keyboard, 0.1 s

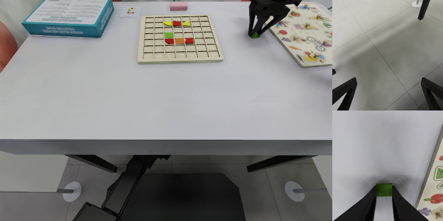R 259 262 413, -1 100 1, 98 1 20, 23. L -19 651 227, 37 63 68, 83 12 -55, 99. Base. Camera 274, -1 87 49, 100 1 0

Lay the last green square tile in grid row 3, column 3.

R> d2 s4 k1 x5
